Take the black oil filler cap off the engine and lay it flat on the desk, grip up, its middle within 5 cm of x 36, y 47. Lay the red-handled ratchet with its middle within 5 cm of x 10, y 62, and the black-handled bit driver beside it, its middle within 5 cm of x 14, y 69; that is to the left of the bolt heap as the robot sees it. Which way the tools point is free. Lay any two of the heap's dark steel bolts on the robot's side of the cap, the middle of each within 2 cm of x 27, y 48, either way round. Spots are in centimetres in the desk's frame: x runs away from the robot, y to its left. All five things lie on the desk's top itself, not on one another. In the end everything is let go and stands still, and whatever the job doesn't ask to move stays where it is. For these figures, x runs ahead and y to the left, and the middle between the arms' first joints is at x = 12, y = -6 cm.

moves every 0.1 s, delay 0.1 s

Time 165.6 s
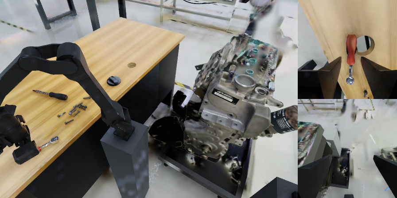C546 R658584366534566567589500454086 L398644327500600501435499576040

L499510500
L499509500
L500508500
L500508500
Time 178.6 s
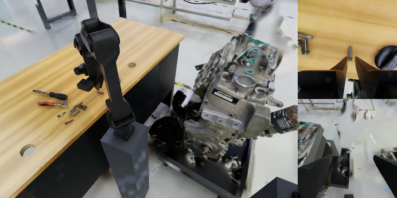C546 R658584366534566567589500454086 L442643407502600500540500592018

L500497500
hold
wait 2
L496500498500497500500
L487500494500489500500
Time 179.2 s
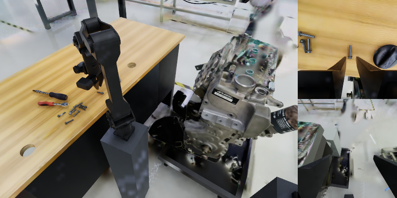C546 R658584366534566567589500454086 L442642407502600500539499592020

L474499488500478500500
L463499480500468500500
L455499472500461500500
L453500465501456499500
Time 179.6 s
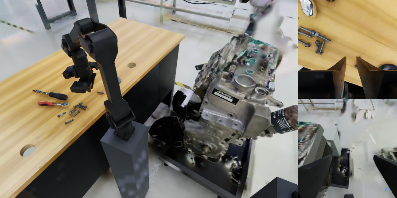C546 R658584366534566567589500454086 L431642401501600500506500600020

L453500459501454500500
L458500455500455500500
L464500455500458500500
L470500458500463500500
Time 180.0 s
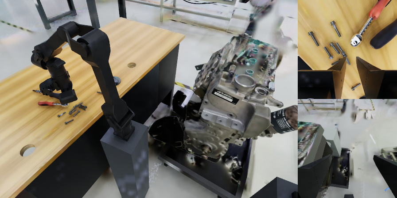C546 R658584366534566567589500454086 L414642384501600501447499585020

L479500466500472500500
L489500479500484500500
L496500492500494500500
hold
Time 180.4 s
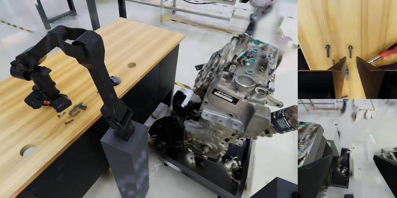C546 R658584366534566567589500454086 L407642373500600501422500562020

hold
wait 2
L500504500500499500500
L500508501
L500511501500498500500
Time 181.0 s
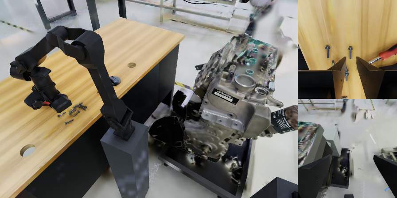C546 R658584366534566567589500454086 L407643373500600501421500562020

L500511501
L501511500
L500512500
L500511500
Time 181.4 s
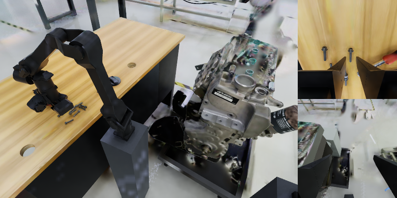C546 R658584366534566567589500454086 L407647373500600501420500560020

L500509500
L500506500
L501505500
L500503500500500500480
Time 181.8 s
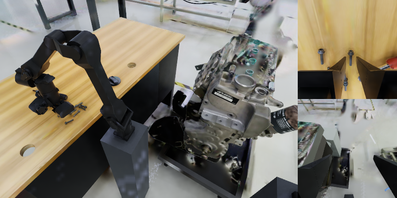C546 R658584366534566567589500454086 L407650373500600501420499560020

L500501500500500499480
L500501500500500499494
hold
hold
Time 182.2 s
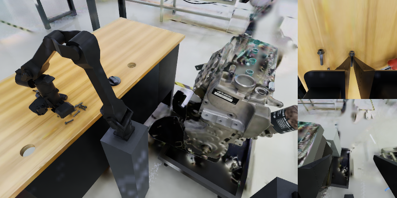C546 R658584366534566567589500454086 L407651373501600501420500560003

hold
L500494500
L501489500
L500485500
L500485500
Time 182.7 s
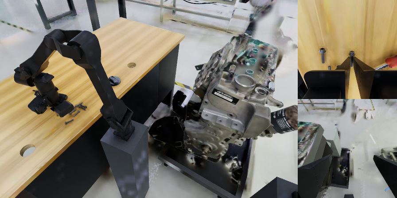C546 R658584366534566567589500454086 L407648373501600501420500560003

L499485500
L500485500
L499485500
L500485500
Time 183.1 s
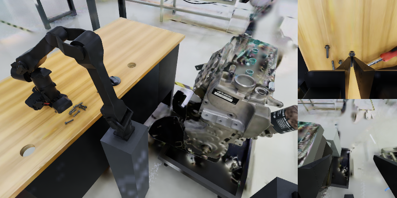C546 R658584366534566567589500454086 L407642373501600501420500560003

L500490500
L499496500
hold
hold
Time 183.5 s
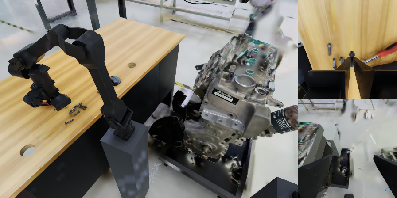C546 R658584366534566567589500454086 L407639373501600501420500560003

L501500505500503500497
L507500516500512500497
L515501530500523500497
L524503541500533500497
L532503548500540501497
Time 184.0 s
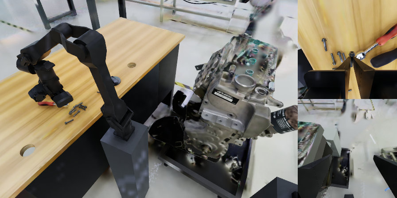C546 R658584366534566567589500454086 L411640381501600501435500576003

L541503551500545501497
L546503548499547500497
L549504543499547500497
L548504536500543500497
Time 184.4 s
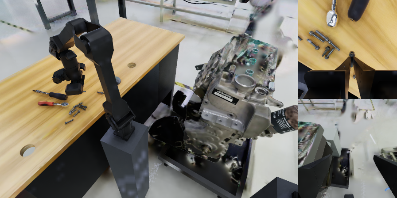C546 R658584366534566567589500454086 L427641400501600500492500600003

L545503528500537500497
L535501519500529500497
L522501510500518500497
L508501503500507500497
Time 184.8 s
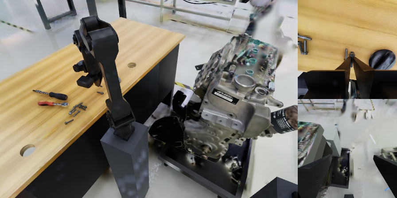C546 R658584366534566567589500454086 L442642411502600500538500592003

hold
hold
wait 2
L500506500
L500512501
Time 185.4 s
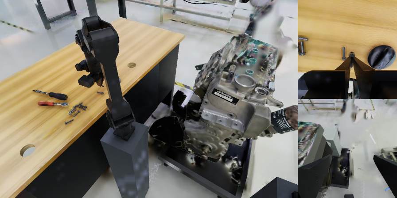C546 R658584366534566567589500454086 L443643411502600500542500591003

L500515500
L499514500
L500512500
L500510500
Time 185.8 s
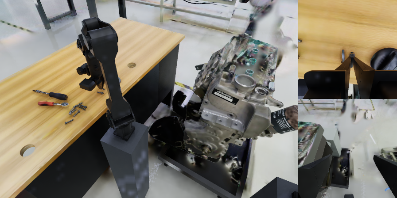C546 R658584366534566567589500454086 L443648411501600500542500591003

L500507500
L500505500
L500503500500500500514
L499502500500500500509
